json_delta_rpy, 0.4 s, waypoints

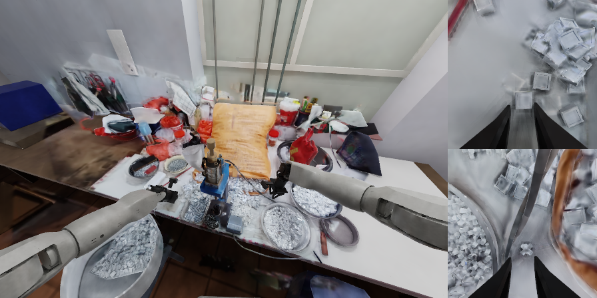R 605 -218 51, -17 21 -96, 98 16 -14, 28. L 602 384 14, 41 -10 -91, -22 -97 0, 30. Base. Camera 159 58 832, 74 2 -67, 2 -100 -1

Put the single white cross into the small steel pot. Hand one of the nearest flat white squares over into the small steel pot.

{"right": {"position": {"x": 6.1, "y": -2.2, "z": -3.1}, "rotation": {"roll": -0.1, "pitch": -0.7, "yaw": 6.3}, "grip": 0.31}, "left": {"position": {"x": -0.1, "y": 0.2, "z": 0.0}}}
